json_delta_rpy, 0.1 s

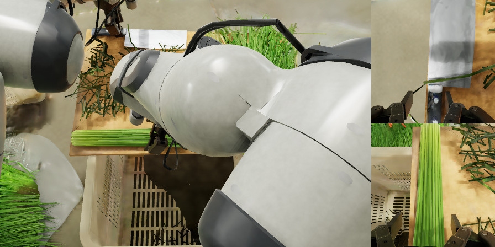R 382 83 37, 0 39 -92, 100 1 0, 76. L 745 192 21, 5 -12 -99, -100 -6 -5, 52. Camera -22 3 863, 47 -1 -88, 1 -100 2

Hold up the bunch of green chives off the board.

{"right": {"rotation": {"roll": 0.1, "pitch": 0.1, "yaw": 0.1}, "grip": 0.87}}
